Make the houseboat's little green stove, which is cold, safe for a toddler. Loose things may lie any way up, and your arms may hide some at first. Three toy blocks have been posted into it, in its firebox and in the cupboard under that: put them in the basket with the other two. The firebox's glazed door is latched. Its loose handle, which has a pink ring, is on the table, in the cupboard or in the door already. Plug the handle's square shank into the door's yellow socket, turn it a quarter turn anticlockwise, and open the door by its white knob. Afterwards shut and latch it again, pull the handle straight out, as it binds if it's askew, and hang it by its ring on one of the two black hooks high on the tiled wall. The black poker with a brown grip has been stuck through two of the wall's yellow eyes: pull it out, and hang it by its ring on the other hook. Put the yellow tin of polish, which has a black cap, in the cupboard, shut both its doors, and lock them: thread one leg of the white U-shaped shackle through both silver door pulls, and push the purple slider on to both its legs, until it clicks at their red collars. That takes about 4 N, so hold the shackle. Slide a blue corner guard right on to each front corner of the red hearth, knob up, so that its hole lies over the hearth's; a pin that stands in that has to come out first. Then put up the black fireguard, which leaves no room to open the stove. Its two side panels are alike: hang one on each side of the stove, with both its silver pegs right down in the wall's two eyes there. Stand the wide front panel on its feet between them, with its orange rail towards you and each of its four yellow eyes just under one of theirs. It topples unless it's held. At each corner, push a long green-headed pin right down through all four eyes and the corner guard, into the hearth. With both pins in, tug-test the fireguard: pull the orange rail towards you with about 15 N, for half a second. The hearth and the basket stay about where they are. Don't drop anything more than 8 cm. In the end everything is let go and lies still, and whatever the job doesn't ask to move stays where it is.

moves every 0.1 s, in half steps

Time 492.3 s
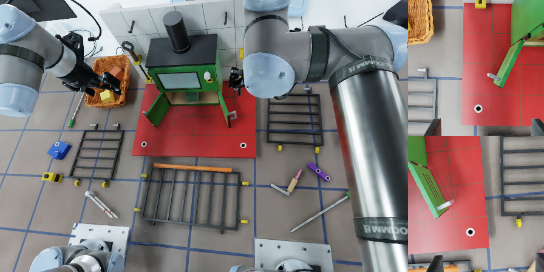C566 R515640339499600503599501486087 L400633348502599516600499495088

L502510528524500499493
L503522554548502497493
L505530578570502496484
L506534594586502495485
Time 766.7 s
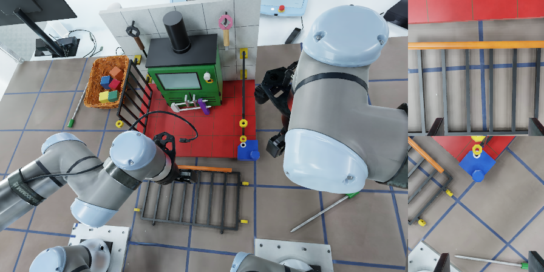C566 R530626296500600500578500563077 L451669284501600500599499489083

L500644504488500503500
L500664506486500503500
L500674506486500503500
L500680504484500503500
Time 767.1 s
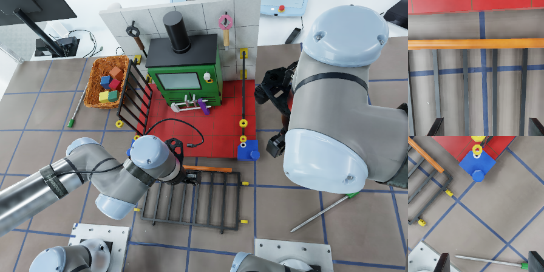C566 R530626296500600500578500563077 L451687285500600495599499489083

L498682500484500503500
L498670496486500503500
L498656492488500503500
L497632490492500502500
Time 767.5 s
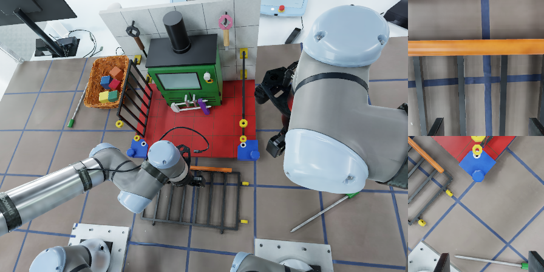C566 R530626296500600500578500563077 L451708285499599489599499489083

L497610488
L497580490
L498556492
L498534494
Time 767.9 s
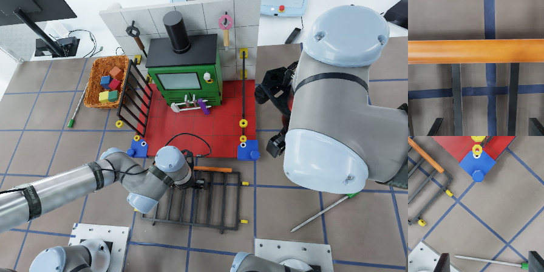C566 R530626296500600500578500563077 L451718284499599488599500489083

L498520494
L500512494498500500460
L500508496498500500460
L500506496498500500460
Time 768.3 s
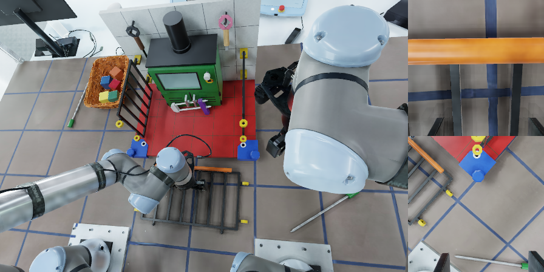C566 R530626296500600500578500563077 L451720284499599487599500489075

L500504498
L500502498500500500460
L500500500500500500460
L500500500500500500460
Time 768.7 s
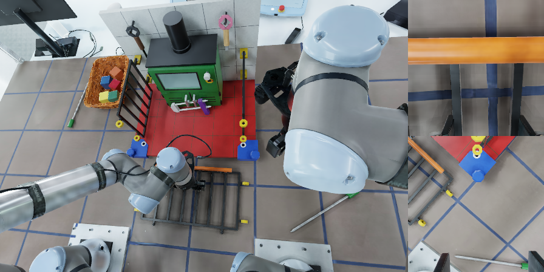C566 R530626296500600500578500563077 L451720284499599487599500489062

L500500500500500500460
R530524494502484504494 L500472500
R560548490502470508494 L500444498
R601580484503450514486 L498414498
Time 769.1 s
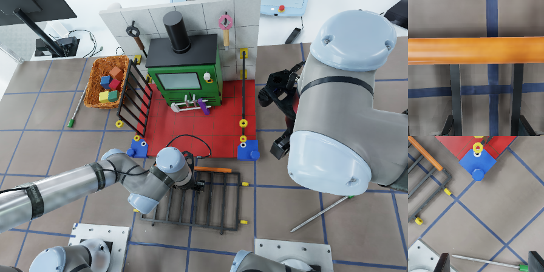C566 R533629296499600500574501567074 L450718283499599487599500489062

R631604480505434518486 L502390504
R653620476505422522483 L502378502
R665630474505416524484 L502370502
R673634471506414526482 L501370510520506497490
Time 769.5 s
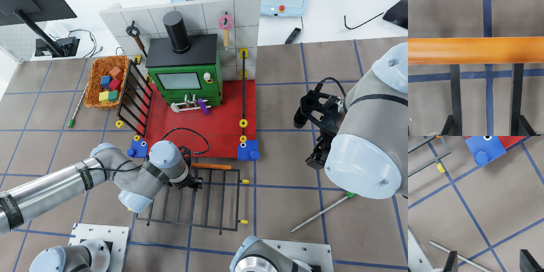C566 R551642293490600500551505586059 L450705283499599487599500489062

R674638469506412526484 L501372516538514494490
R676640469506412526482 L502376528558520490490
R676640469506412526484 L502380536569524490490
R676640469506412526488 L501388546577524489490
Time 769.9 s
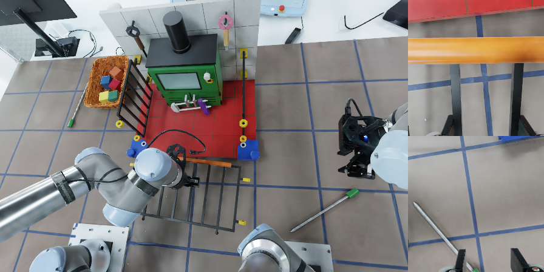C566 R572659290480598496516507599043 L451691286502600507598500481062

R676640467506410526489 L501394554581522489490
R678640467506410526500 L502402562585518489490
R678642467506410526500 L502408566587516489490
R666630470505418524500 L501418572587510487490
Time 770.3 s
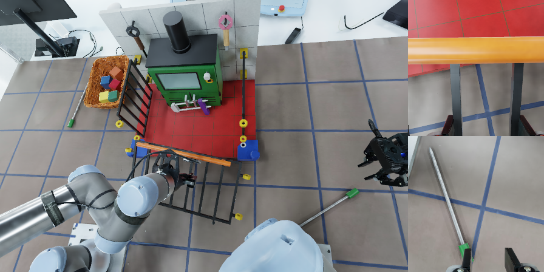C566 R593676286473596489478505597035 L451680294508591540596503473062

R653620472505424522500 L501424576587508487490
R609586479503446518500 L499432580587502485490
R571558486503464512500 L499442584587498485490
R540532492502480506500 L497452584585494485490
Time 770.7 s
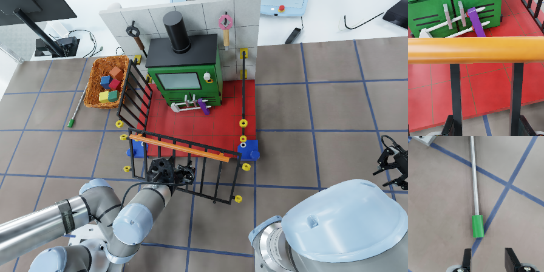C566 R608687284469594483454500589035 L452672304514570570596507473062

R520516497500490504500 L497460584583490483490
R510508499 L495470584581486481490
R506504500 L495478582579482477490
L493488583576476473490
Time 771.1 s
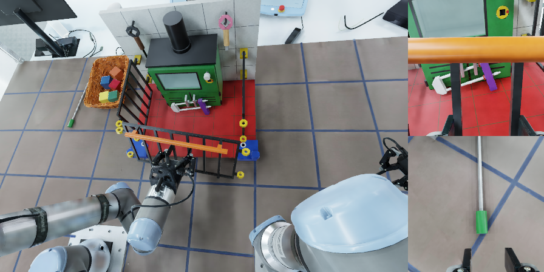C566 R610689283469593483451500587035 L452669315515541590598508480062

L495494582574472469490
L494498561555478477490
L494502538537484484490
L495502518521490491490
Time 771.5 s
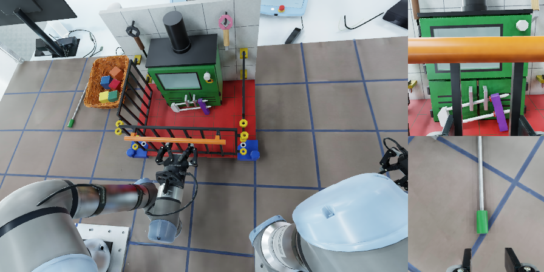C566 R610689283468593482451500587035 L452668323509517598600502491062

L497500508512494495490
L498498504506498498490
L500496502
L500496502
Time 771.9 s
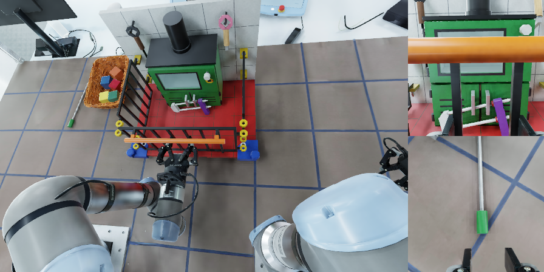C566 R610689283468593482451500587035 L452668323508513599600500492062

hold
hold
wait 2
L500506504
L498512506
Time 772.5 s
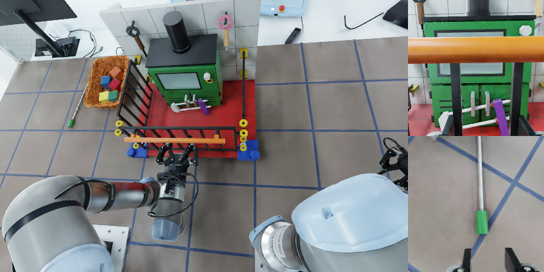C566 R610689283468593482451500587035 L452668324508513599600500492062

L499514512
L499514518
L502512526
L502508532
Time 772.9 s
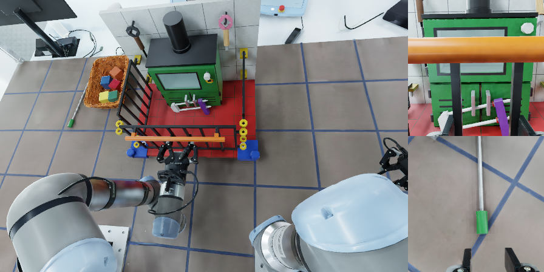C566 R610689283468593482451500587035 L451669326508513599600500492063

L502506534
L504504536
L504504532
L504504526
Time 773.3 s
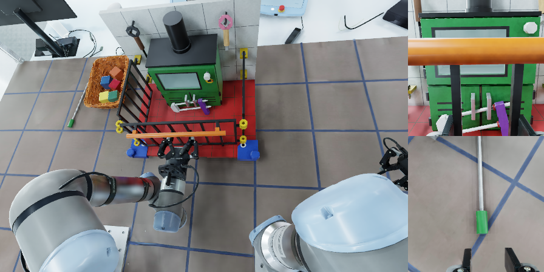C566 R610689283468593482451500587035 L452670330508513599600500492062

L503504518
L501506512
L500506506
L500506504
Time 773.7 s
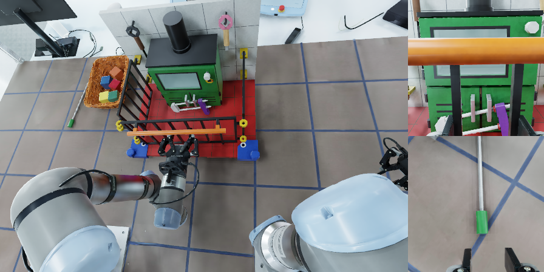C566 R610689283468593482451500587035 L452670332508513599600500492062

L500504502
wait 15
L500500500498502498490
L500500500498504498490
L500498500496506498490
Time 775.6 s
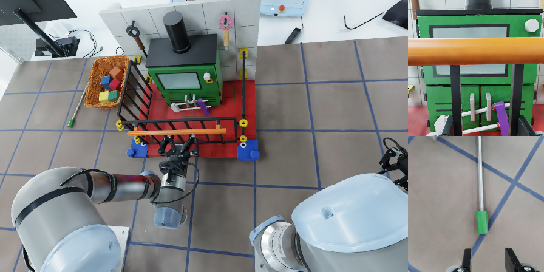C566 R610689283468593482451500587035 L452670332509513599600500491062

L500498500496508498490
L500500500498506498490
hold
hold
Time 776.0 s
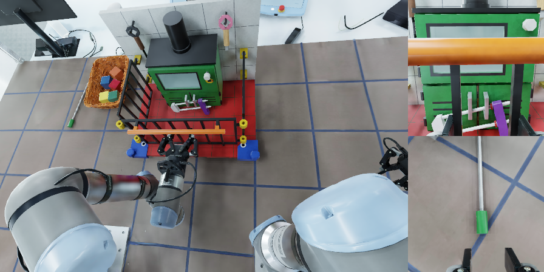C566 R610689283468593482451500587035 L452670332511515598599499489062

L500502500
hold
hold
hold
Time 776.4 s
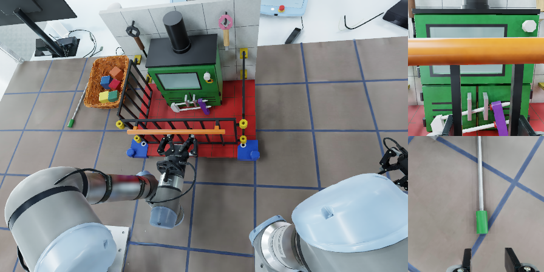C566 R610689283468593482451500587035 L452670332512514598599499488062

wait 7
L500500500
L500498500
hold
hold
hold
L500500500
hold
hold
hold
hold
hold
hold
R490532495498500504500
R481564489497500508500
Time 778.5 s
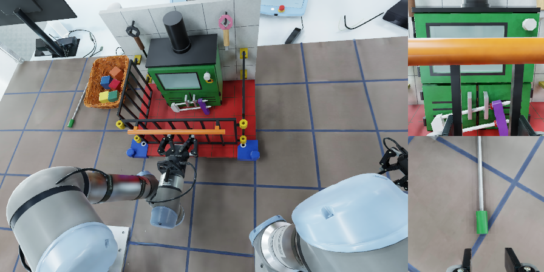C566 R609690283468593482451500587035 L452671332511514598599499489063

R469604482493500514500
R459632479491500519500
R454636475489500519500
R452632475491500517500
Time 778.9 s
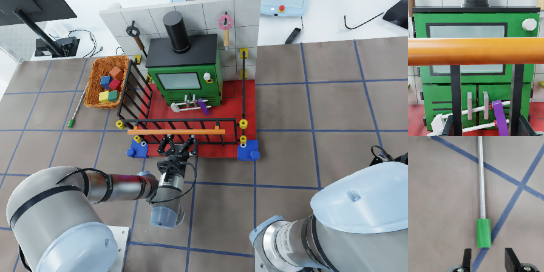C566 R605704281462590479451499587035 L452671332511514598599499489063

R456612477493500512500
R459596479496500506500
R469568484
R477546487
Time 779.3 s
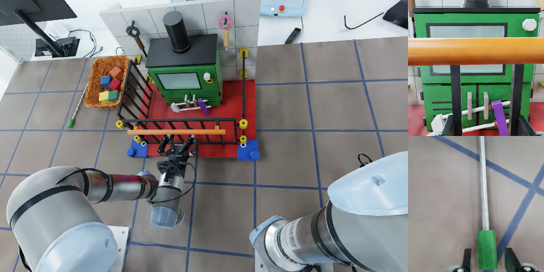C566 R601715278459588477451500587035 L452671332511514598599499489063

R486528493
R492516497
R496510498500500500464
R498506498500500502464
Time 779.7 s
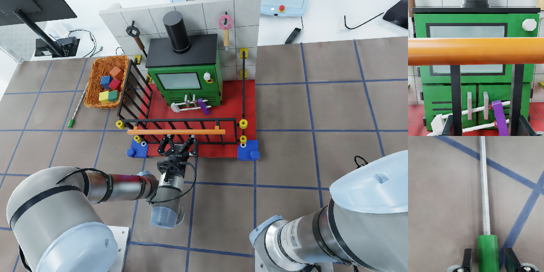C566 R599718278459588477451500587035 L452671332512514598599499489063

R498504498500500502464
hold
R498502500500500500477
R498500500498500500480
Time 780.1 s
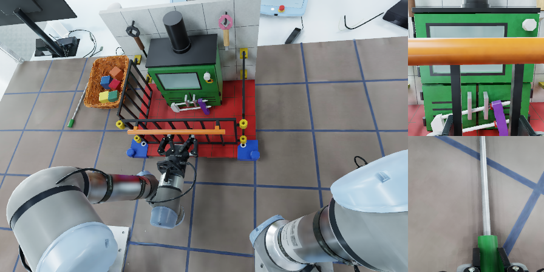C566 R599718278458588477451499587020 L452671332512514598599499488063

R498500500498500500480
R500500500498500500480
hold
hold
R500470500
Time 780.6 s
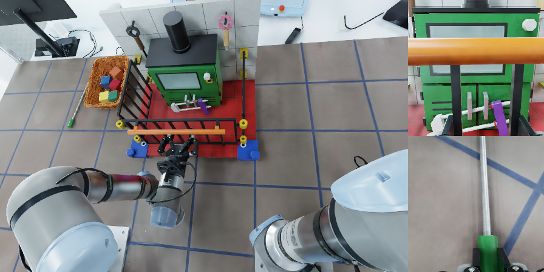C566 R599718278458588477451500587020 L452671332512514598599499488063

R500440500
R498414502498508498490
R496394502498518494490
R488392507491544489490
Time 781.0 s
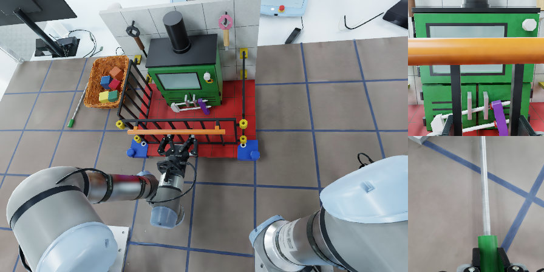C566 R599710278458588477454501589020 L452671332512514598599499488063

R481394511485568485490
R471396518481588483490
R463398522479600481490
R455398525477608483490
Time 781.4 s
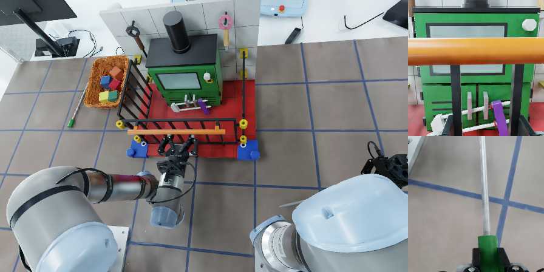C566 R596698279458589485485510598020 L452671332512514598599499488063

R448396527475610488490
R440394530473612492490
R436392532474614496490
R430390536474614500490
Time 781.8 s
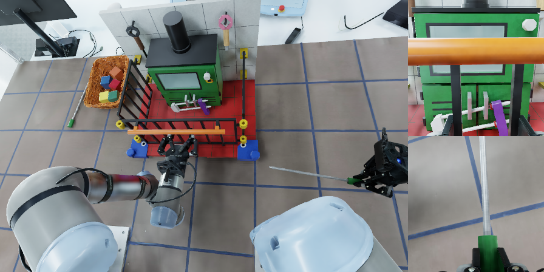C566 R589685283457590495532520593020 L452671332512514598599499488063

R426388539474614502490
R420386541472612508490
R417384543473612510490
R411380546471612516490
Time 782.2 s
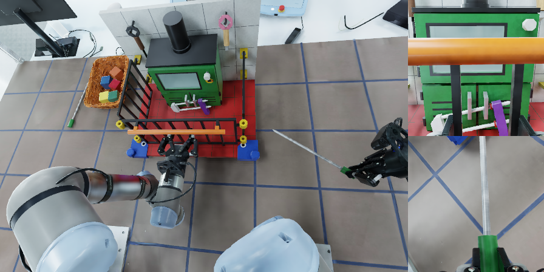C566 R579672288455589506569531565020 L452671332512514598599499488063

R407378548469610518490
R403378548469610524490
R401376550468608526490
R397374551468606530490
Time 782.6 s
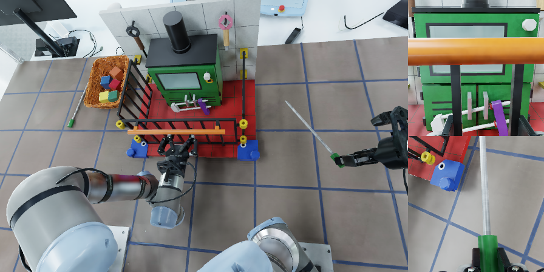C566 R568658294452586516587544523020 L452671332512514598599499488063

R395374553466606534490
R393372553464604538490
R391372553465602542490
R389370555463600546490
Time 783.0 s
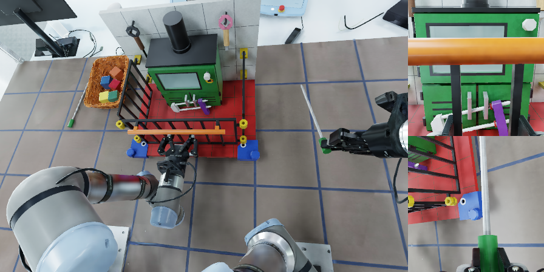C566 R556643300449582526579557478020 L452671332512514598599499488063

R387370555461598549490
R385370555459594553490
R385370553457592555490
R383368553456588559490
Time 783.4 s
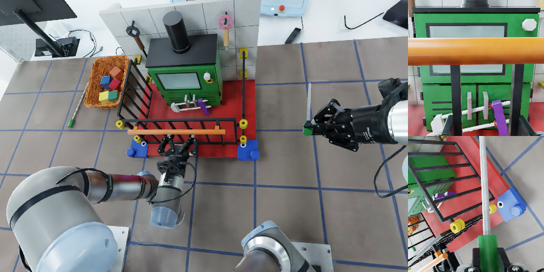C566 R542628307444575534549564441020 L452671332512514598599499488063

R385368553454586561490
R385368553452584563490
R385370553450580565490
R387370551446576569490
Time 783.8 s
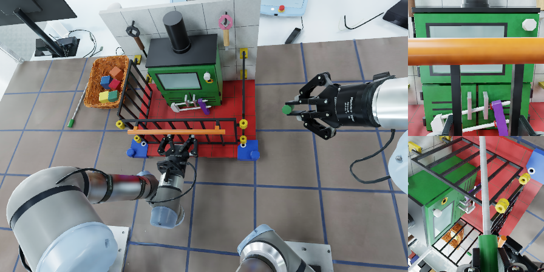C566 R529612314439567541507557418020 L452671332512514598599499488063

R389370551446574571490
R391370549442570574490
R393372549442566574490
R401378546442560574490
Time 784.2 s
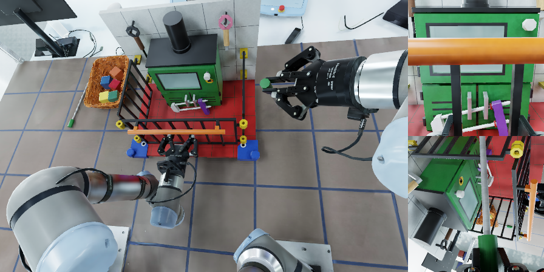C566 R516597320433558546467532411020 L452671332512514598599499488063

R406382542442556572490
R430412530457540555490
R453440519470526536490
R473464510483514521490
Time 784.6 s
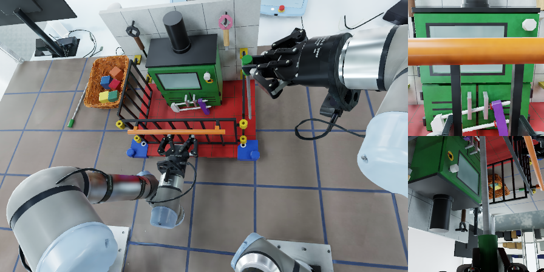C566 R507586324428550549446505416020 L452671332512514598599499488063

R486480505493506510490
R492490502496502504490
R496494500
R498496500
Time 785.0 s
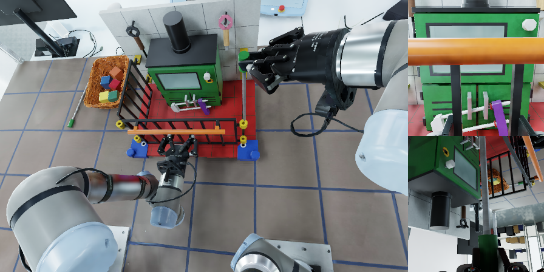C566 R505585325428549549444500417020 L452671332512514598599499488063

hold
hold
hold
hold
hold
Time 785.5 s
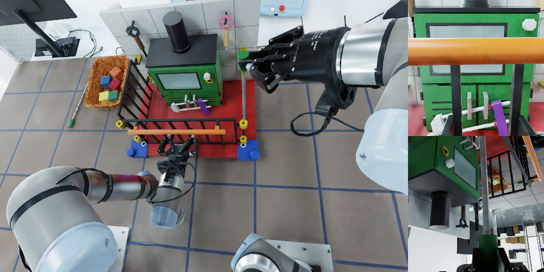C566 R505584325428549549445501417020 L452671332512514598599499488063

R500506498
R500510498
R500514498
R500516498500502498490
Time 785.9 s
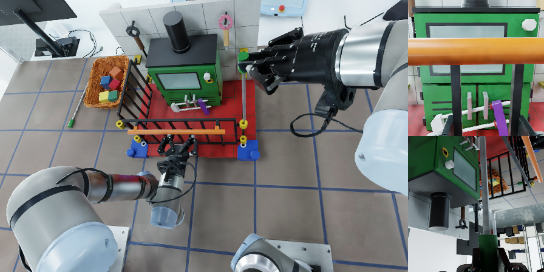C566 R505585325428549548445501417020 L452671332512514598599499488063

R500520498
R500522498
R500520498
R498518498
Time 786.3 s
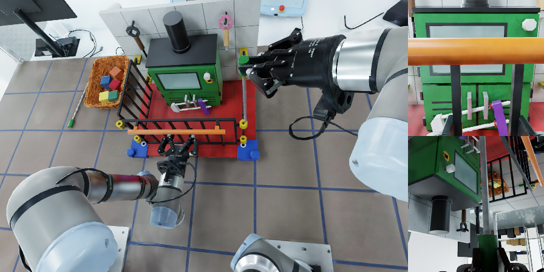C566 R505588325428550549444501417020 L452671332512514598599499488063

R498514500
R498512500
R498512500
R500510500
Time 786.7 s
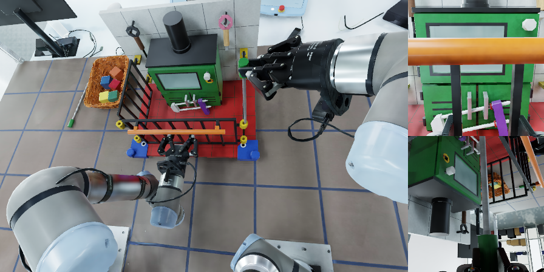C566 R505589325429550549444501417020 L452671332512514598599499488063

R500516500
R500520500
R500526500
R500530500
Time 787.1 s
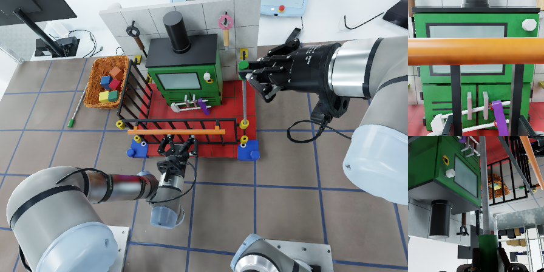C566 R505592325429550549444501417020 L452671332512514598599499488063

R498532500
R498532500
R498532500
R498532500
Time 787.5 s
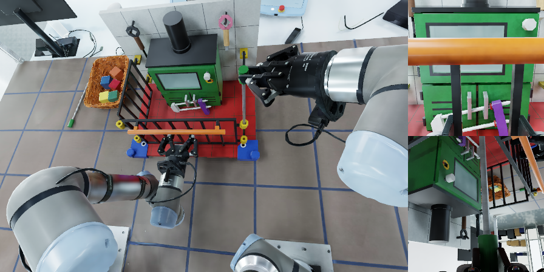C566 R505595325429550549444501417020 L452671332512514598599499488063

R498532500
R500534500
R500534500
R500534498
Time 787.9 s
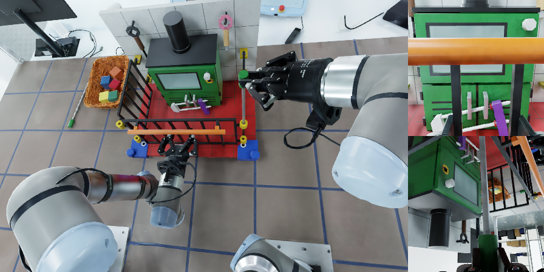C566 R505599325429550549444501417020 L452671332512514598599499488063

R500532498
R500532500
R500532500
R500532500
